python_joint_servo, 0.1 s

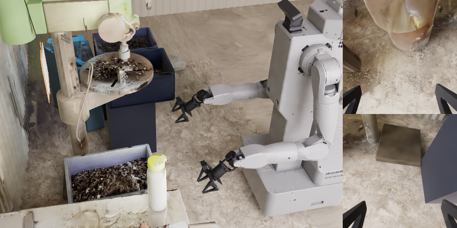R joints 5 -8 1 98 0 -40 -1, 600 -278 -391, 79 -7 -61, 2 -99 14, 90. L joints -6 8 0 -97 0 41 -1, 589 288 -405, 77 9 -63, 0 -99 -15, 89. Torso joints -590. Base. Camera 1056 1763 1239, -16 -77 -61, -98 21 0
right.servo_j([0.095, -0.145, 0.015, 1.703, -0.005, -0.695, -0.012])
right.gripper.move(0.090)
left.servo_j([-0.113, 0.136, 0.003, -1.701, -0.006, 0.709, -0.016])
left.gripper.move(0.089)
torso.move(-0.590)
base.move(0.000, 0.000, 0.000)

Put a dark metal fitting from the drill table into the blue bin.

right.gripper.move(0.089)
base.move(0.009, 0.000, 0.000)
